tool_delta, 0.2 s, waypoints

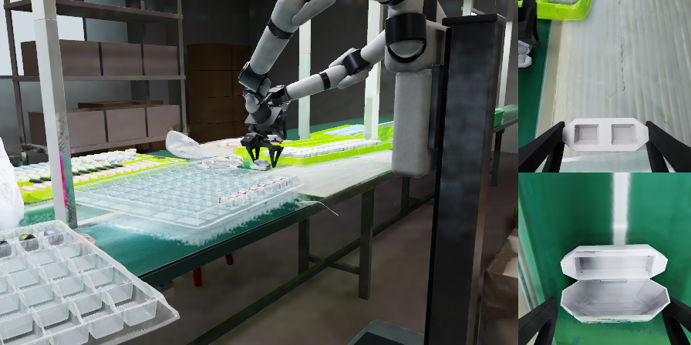R 17 296 1598, 1 100 0, -79 0 61, 77. L 48 169 1366, 43 72 55, 79 0 -61, 60. Camera 304, 0 20 98, 100 1 0

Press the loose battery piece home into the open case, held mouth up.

R501502498499501500460 L500500500500500500459
